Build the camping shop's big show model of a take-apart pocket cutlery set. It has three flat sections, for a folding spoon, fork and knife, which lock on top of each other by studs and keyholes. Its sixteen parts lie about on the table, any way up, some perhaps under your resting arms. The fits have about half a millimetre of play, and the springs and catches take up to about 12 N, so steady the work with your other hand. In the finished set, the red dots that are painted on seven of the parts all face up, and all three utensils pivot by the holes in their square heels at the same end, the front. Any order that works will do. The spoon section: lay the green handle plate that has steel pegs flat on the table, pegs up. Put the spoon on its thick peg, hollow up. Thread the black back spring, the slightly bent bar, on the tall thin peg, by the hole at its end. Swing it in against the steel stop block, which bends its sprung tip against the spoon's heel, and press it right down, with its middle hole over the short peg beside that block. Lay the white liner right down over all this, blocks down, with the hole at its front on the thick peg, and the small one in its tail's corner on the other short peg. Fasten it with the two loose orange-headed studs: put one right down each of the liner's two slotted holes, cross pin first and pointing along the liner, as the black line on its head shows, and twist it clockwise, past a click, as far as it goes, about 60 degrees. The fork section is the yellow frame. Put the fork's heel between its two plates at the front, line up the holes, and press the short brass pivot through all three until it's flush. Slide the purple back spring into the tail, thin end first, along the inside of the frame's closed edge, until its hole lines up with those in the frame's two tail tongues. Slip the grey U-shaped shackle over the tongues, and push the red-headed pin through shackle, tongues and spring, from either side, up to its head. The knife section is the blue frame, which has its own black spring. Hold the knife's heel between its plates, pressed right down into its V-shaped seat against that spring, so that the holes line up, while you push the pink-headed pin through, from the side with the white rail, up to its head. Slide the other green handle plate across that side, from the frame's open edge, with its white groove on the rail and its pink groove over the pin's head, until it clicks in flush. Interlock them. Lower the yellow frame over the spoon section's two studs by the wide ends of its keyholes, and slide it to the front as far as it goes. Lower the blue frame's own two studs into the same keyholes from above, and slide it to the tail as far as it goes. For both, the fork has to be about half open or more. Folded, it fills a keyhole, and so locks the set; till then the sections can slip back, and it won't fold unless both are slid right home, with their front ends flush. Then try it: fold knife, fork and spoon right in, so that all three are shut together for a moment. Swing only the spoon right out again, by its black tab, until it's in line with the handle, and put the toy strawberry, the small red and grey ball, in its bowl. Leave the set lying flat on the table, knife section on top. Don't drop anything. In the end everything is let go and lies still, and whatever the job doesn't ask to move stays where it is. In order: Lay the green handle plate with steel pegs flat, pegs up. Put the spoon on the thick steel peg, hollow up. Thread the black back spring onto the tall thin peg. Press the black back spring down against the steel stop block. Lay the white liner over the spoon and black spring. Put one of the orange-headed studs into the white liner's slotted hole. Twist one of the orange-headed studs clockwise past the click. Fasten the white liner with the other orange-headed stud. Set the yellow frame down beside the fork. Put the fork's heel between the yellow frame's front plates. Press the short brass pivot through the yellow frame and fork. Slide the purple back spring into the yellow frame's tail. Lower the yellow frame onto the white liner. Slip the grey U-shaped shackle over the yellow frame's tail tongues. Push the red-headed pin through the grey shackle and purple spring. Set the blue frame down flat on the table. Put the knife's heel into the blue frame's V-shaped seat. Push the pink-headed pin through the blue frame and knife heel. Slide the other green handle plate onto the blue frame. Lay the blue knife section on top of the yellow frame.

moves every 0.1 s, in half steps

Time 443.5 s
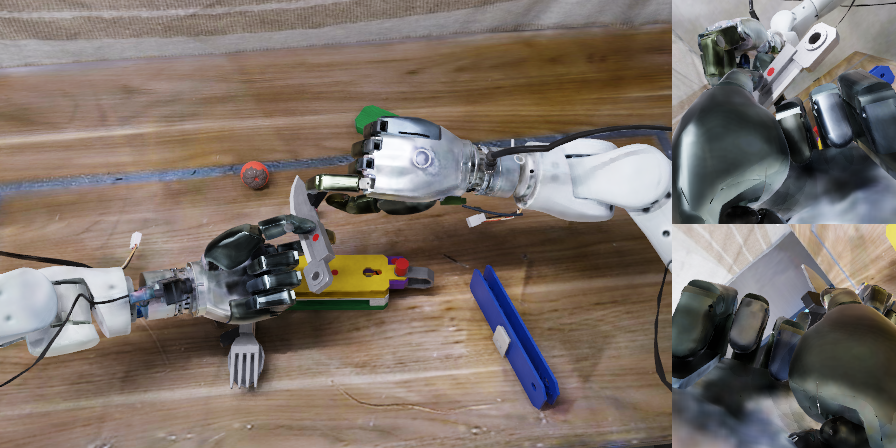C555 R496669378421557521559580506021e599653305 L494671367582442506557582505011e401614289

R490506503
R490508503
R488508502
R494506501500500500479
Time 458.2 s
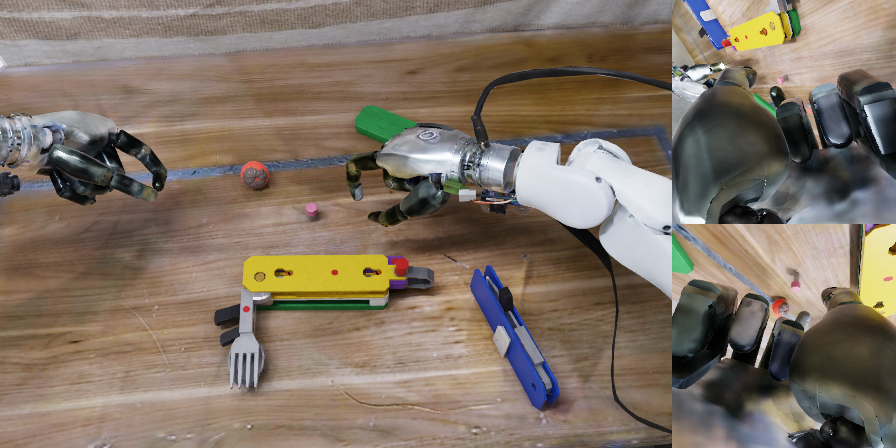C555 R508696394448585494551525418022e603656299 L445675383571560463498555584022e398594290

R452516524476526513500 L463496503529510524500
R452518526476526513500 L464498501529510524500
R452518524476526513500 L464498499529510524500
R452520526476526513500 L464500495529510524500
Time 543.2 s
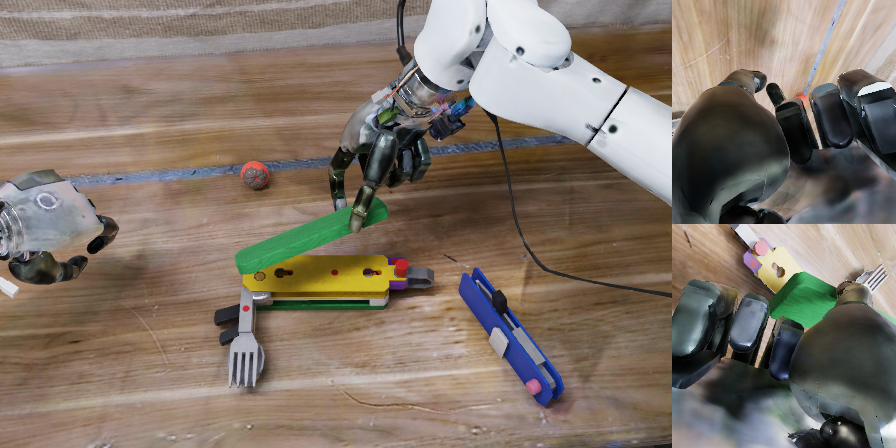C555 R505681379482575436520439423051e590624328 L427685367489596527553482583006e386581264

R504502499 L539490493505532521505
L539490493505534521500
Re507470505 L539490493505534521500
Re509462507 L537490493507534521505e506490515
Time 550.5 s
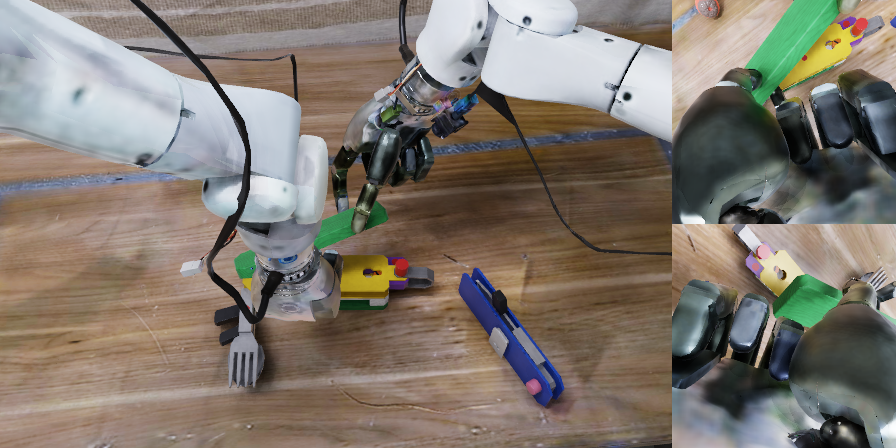C555 R506680380482574435520438424062e592607330 L484684366505556582533577445013e443555307

R509456541 L504498503
R507456541 L502498502
R505472525 L502498502
R501488510 L504498503
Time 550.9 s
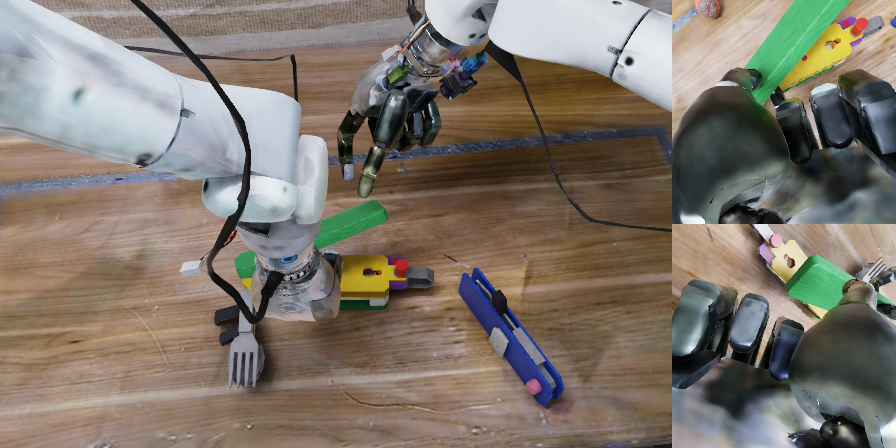C555 R507673386482575436520439423062e589604331 L484684366505556582533577445013e443555307

L504498503
L502498502
L502498500
hold
hold
L504498503
L504498503
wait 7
R528506500507492491500
R556512501516484482500
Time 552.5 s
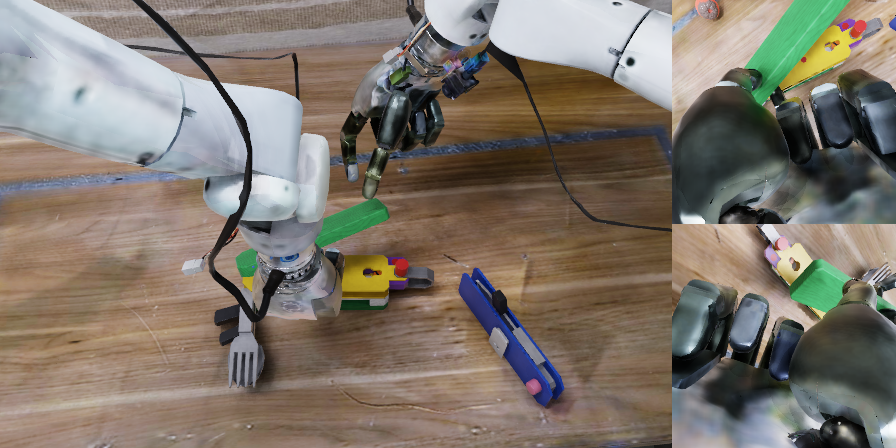C555 R510674386487578438520441422062e590603331 L484684367505556583533577446013e443555307

R573514500519482476500
R571516495519482476500
R570516491519480476500
R570516493519480476500e535468482
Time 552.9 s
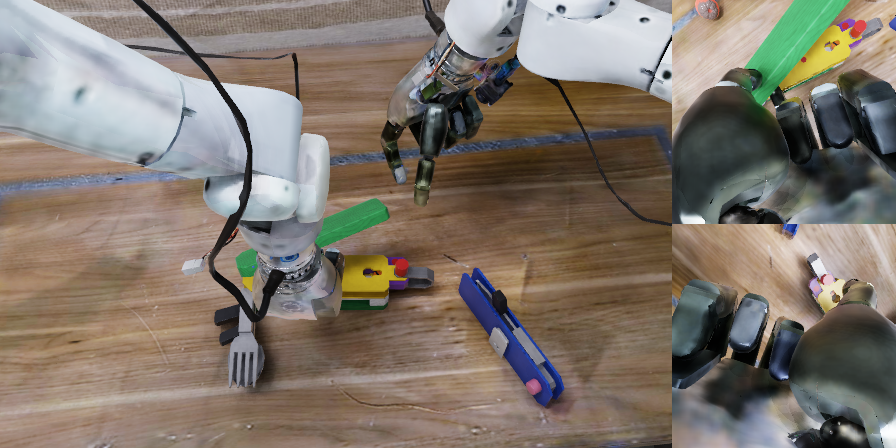C555 R523676387506585448521448417062e597600328 L485684367505556583533577446013e443555307

R568516493519480476500e533466482
R573516496519480476500
R574518492517480476500
R570518491517480476500
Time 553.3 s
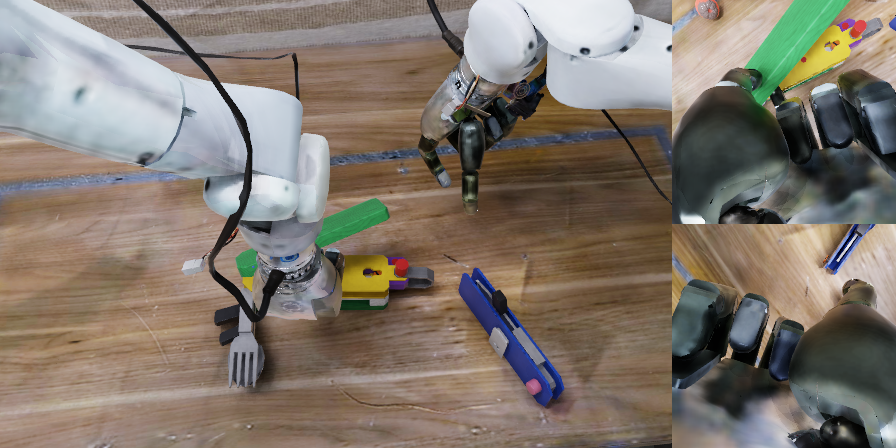C555 R539679387529589465525458413062e604595324 L485684367505556583533577446013e443555307

R568518491517480478500
R570518491517480478500
R570518491519482476500
R568518489519480476500
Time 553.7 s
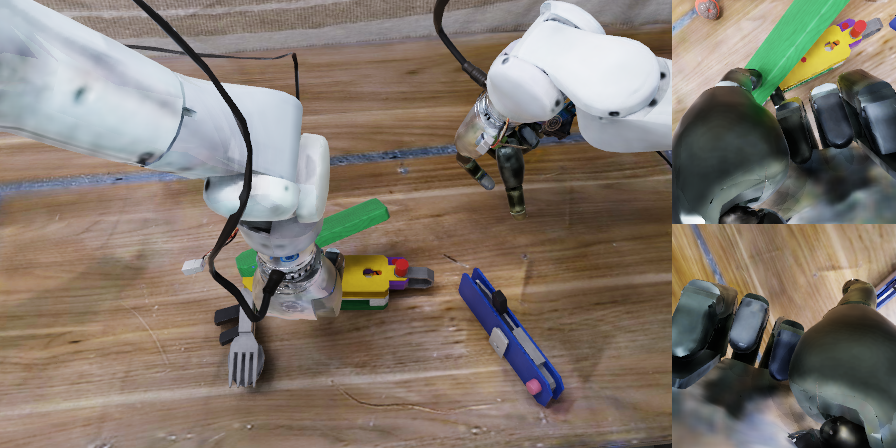C555 R554682387547587483531466411062e611595318 L485684367505556583533577446013e443555308

R568520487517480478500
R568522489517482478500e535496466
R540516489508490487500e519492480 L521502493495486493490
R514510488 L542504485490474485490
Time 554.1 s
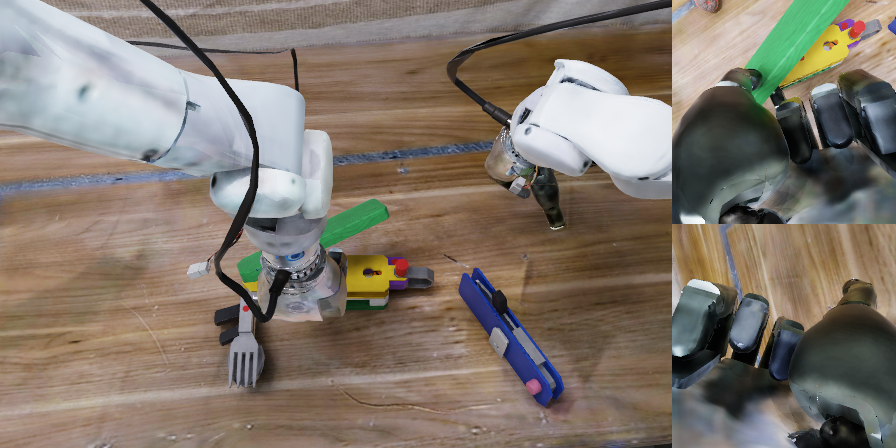C555 R564685386558581496536470412062e616594314 L487684365501559581539574446013e443556308

L558504487492470481490
L556504489492468481490
L556504489490468481490
L558504489490470481490
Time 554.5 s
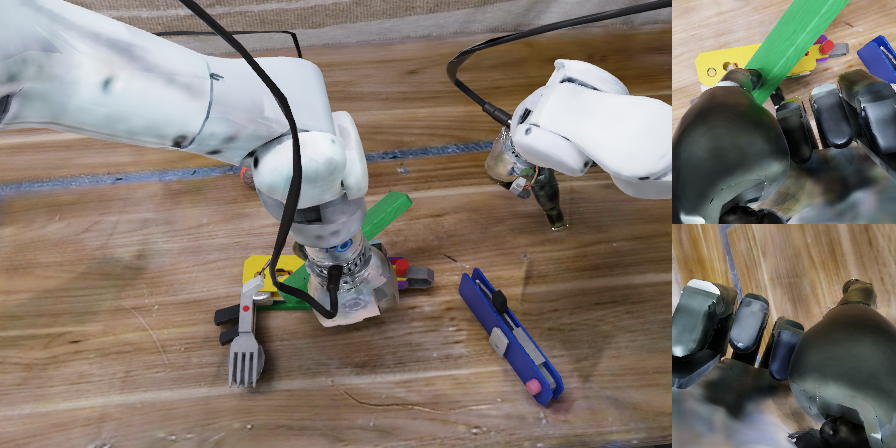C555 R564685386558581496536470412062e616594314 L498684362491565576560564452013e444561310

L556506489492470483490
L554506485490470483490
L554506485490470481490
L554506487492468481490
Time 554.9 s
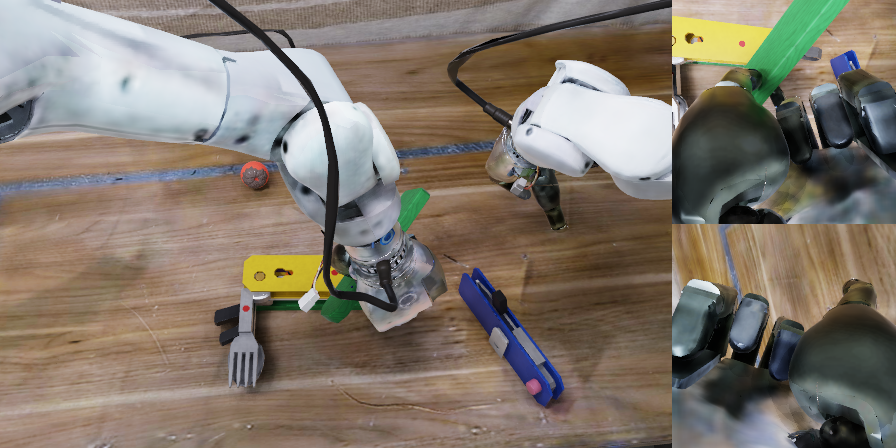C555 R564685386558581496536470412062e616594313 L508685359484571568577552464013e445565312

Re498488502 L554506487490468481490
Re498486502 L554506487490468481490
L552506489490468483490
L552508487490468483490
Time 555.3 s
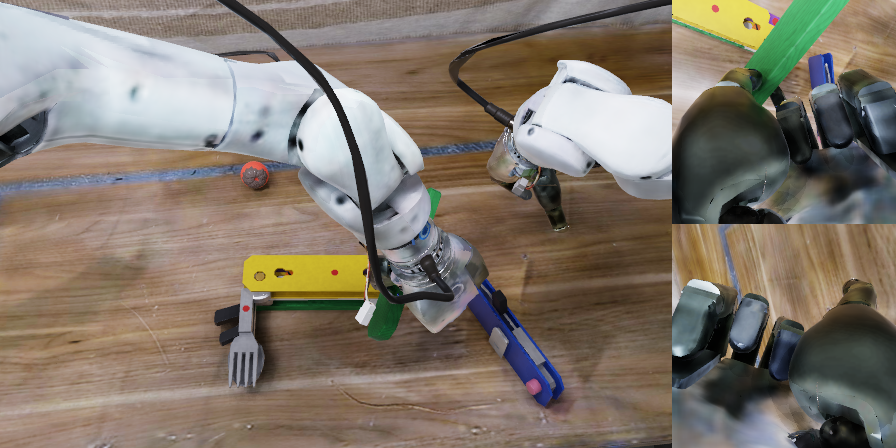C555 R564685386558581496536470412062e616593314 L519686356479578559590539480013e444571314

L552508487490470481490e487542508
L552508485490470481490e483544508
L553508481490468481490
L555508479490468481490
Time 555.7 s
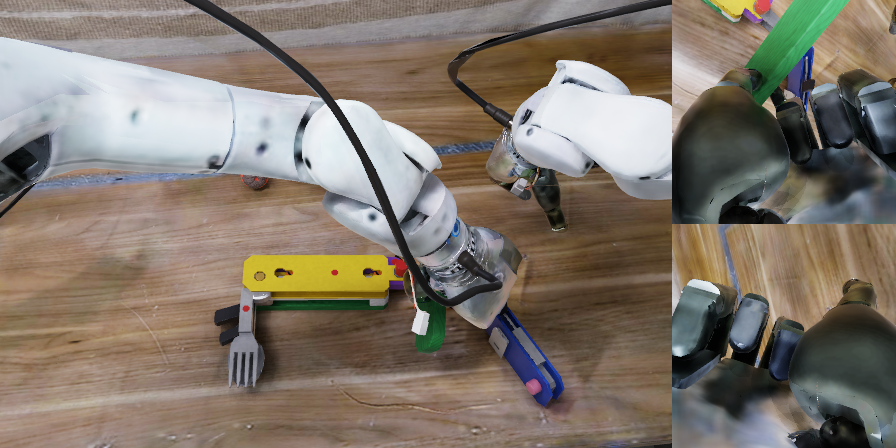C555 R564685386558581496536470412062e616592314 L530687354478584549597526499013e442578315

L553508479488468480490
L551510479488468482490
L551510479488470482490
L553510477488470480490
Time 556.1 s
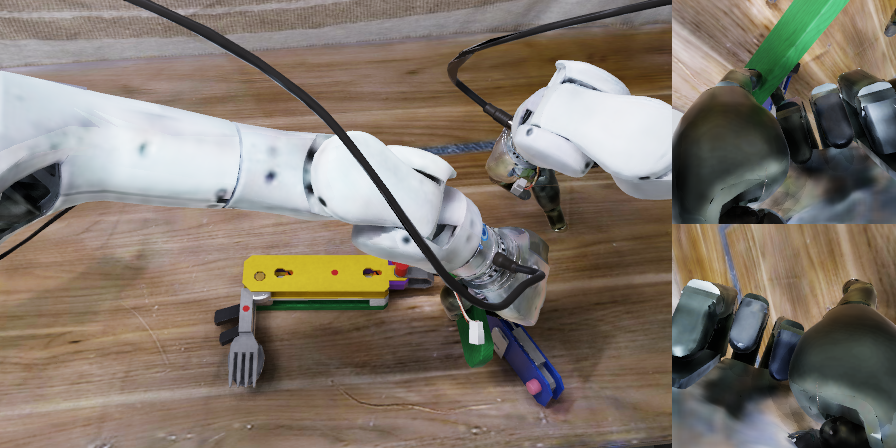C555 R564685386558581496536470412062e616592314 L539688351479590539597516517013e442584316

L553508477488468480490
Re498488502 L552508475488468482490
Re498488502 L533506480493484489490
L529508482493486491490
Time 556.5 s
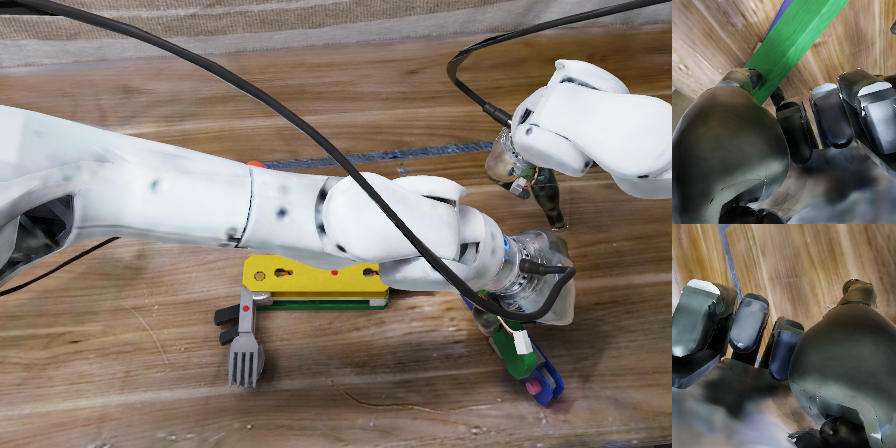C555 R564685386558581496536470412062e615591314 L549689348483594529593506536013e441592316

L532508486493482489490
L533510482493482489490e502542498
L518518482495492493490e502538498
L510522487
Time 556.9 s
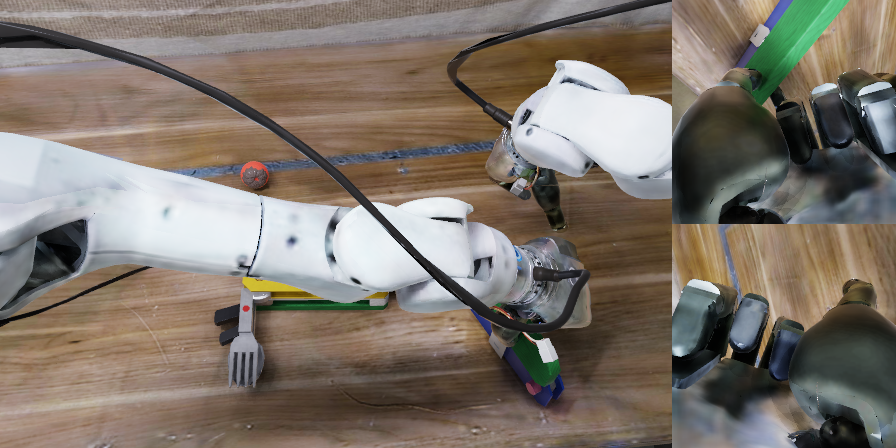C555 R564685386558581496536470412062e615591314 L553691346486596524590502544013e442598316

L503520496498498500490
L502518498
L502520498500498500490
L501520496
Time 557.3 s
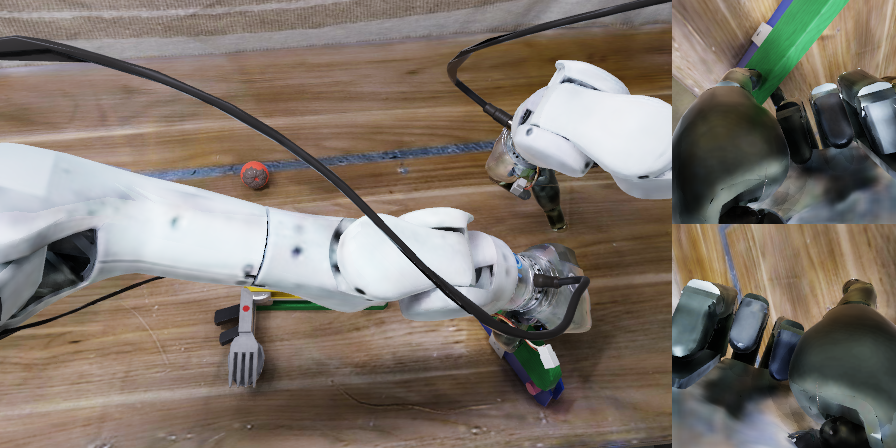C555 R564685386558581496536470412062e615591314 L554694346486596524589501546013e443600316

L501520496500498498490
L500514498
L499510496
L498504498
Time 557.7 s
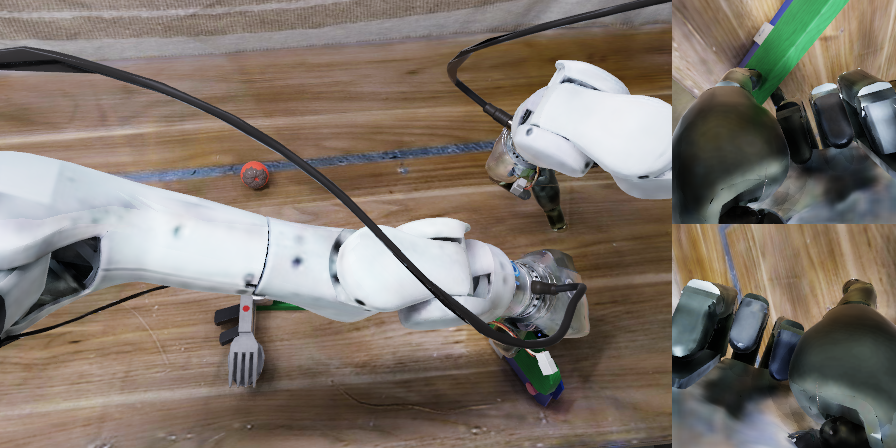C555 R564685386558581496536470412062e615591314 L554696346487596524589500546013e443602316

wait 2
L498504500
L498504500
L498506500
L500506502
L498506502
L498508498
L498508498
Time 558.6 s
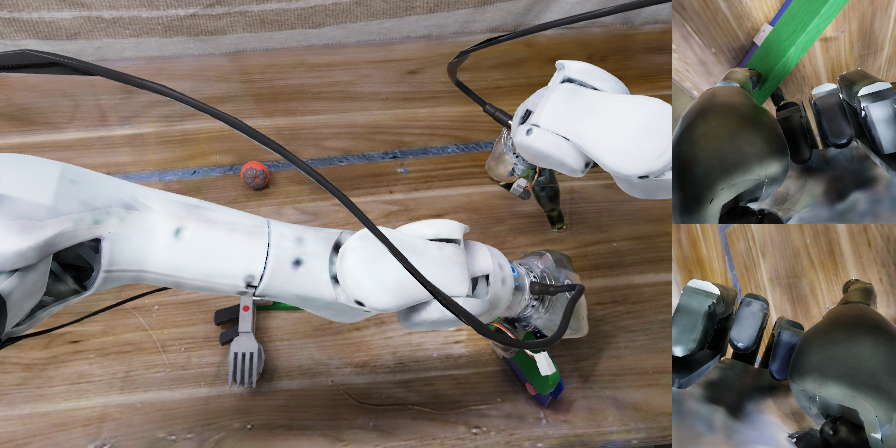C555 R564685386558581496536470412062e615591314 L554697346487596524589500546013e443603316

L498510498
L500508500
L500508498
L498508498
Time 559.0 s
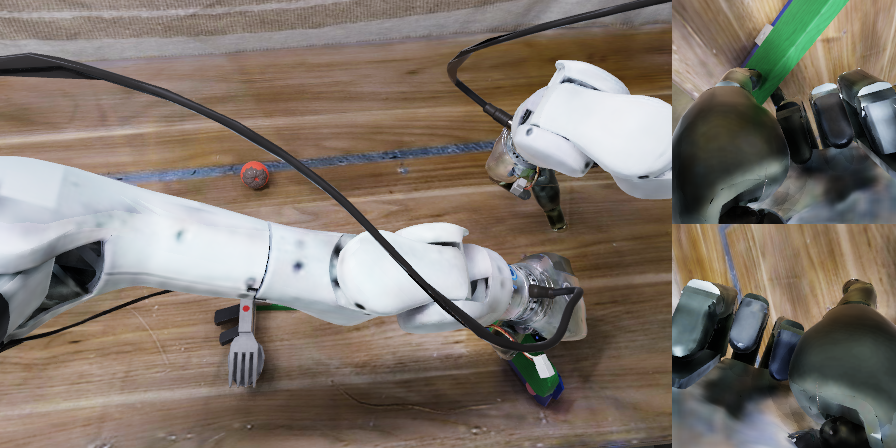C555 R564685386558581496536470412062e615591314 L554698346487596524589500546013e443603316

L498510498
L498508500
L498504500
hold
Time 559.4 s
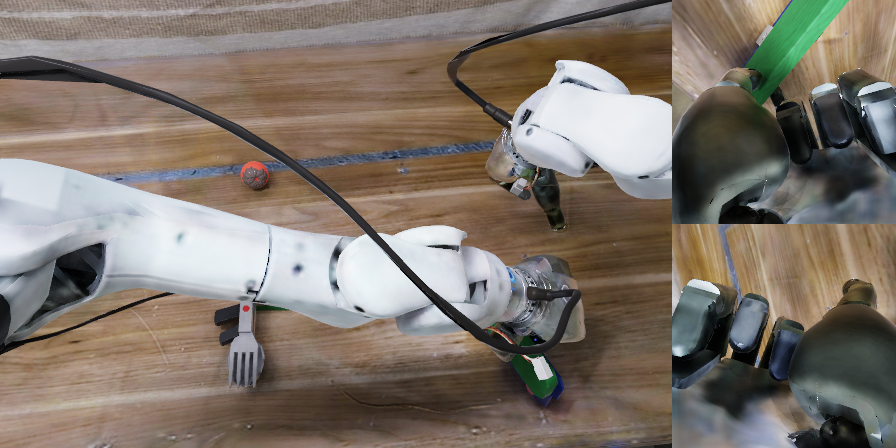C555 R564685386558581496536470412062e615591314 L554699346487596524589501546013e443604316

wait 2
L502504500
L504506503
L504510503
L502512500
L500514498
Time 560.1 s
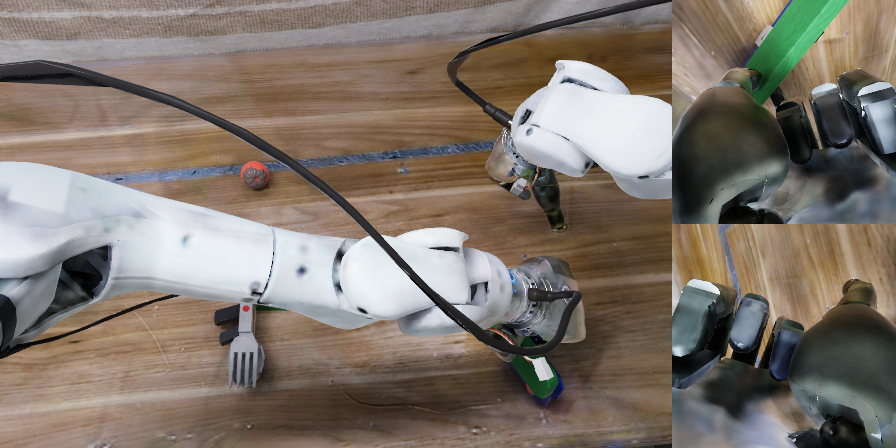C555 R564685386558581496536470412062e615591314 L555700346487596524589500546013e444605316

L500514498
L500516498
L500518498
L498520500
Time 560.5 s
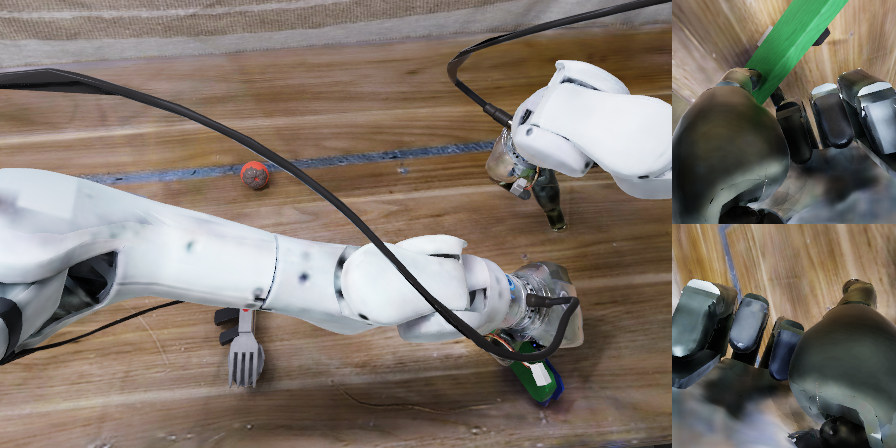C555 R564685386558581496536470412062e615591314 L555703346487596524589500546013e445606315

L498520500
L498514498500500500516
L498508498500500500516
L498504498500500500513
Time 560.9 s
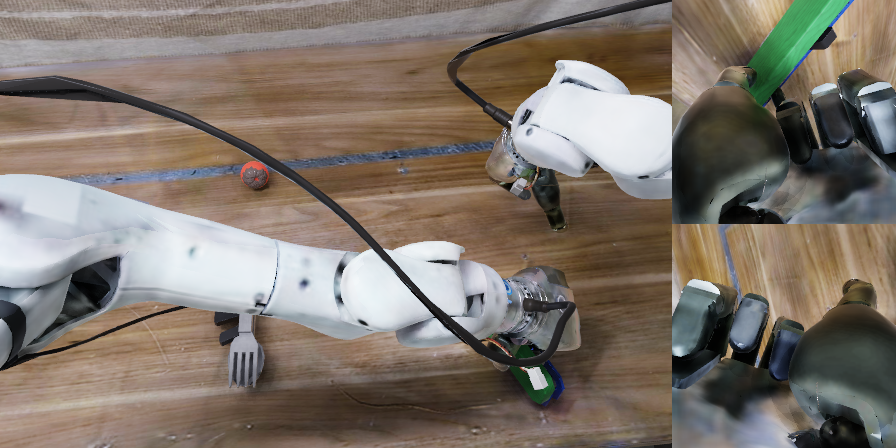C555 R564685386558581496536470412062e615591314 L555705346487596524589500546023e445607315

hold
hold
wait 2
L503468490
L508434483
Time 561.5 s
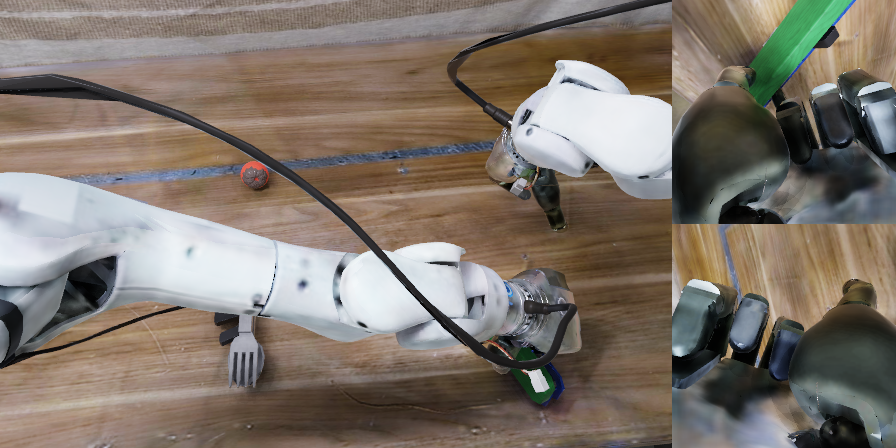C555 R564685386558581496536470412062e615591314 L555702344487596523589501546024e444606315

L511442491
L506470503
L497496504
hold
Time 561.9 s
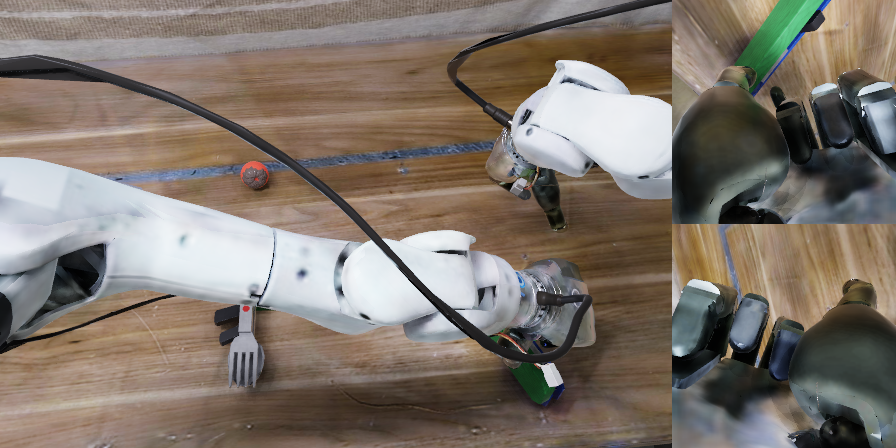C555 R564685386558581496536470412062e615591314 L556697344488596524589500546024e443603316

hold
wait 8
L473488492500494498500
L445478487501490496500
L428474482501488494500
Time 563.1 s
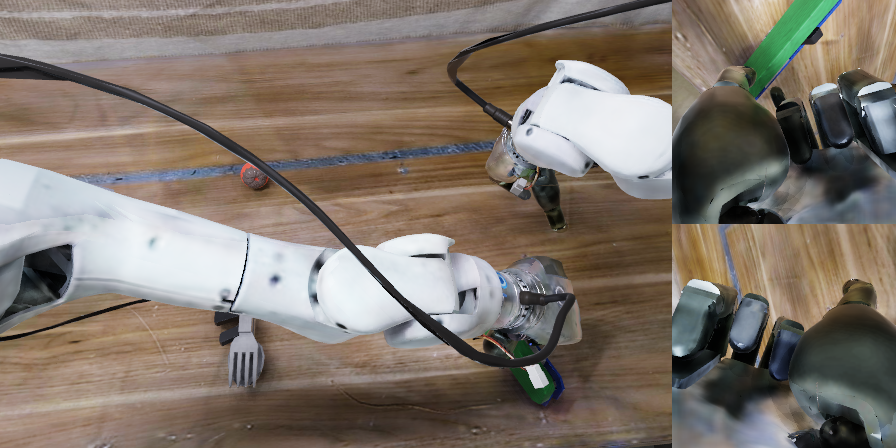C555 R564685386558581496536470412062e616591313 L550693342489596524586498550024e437602315

L451488488500492498500
R489508474505494507472 L451488488498492498500
R479514449508490515472 L441480486499490496500
R473524426506486517488 L425476488501486494500
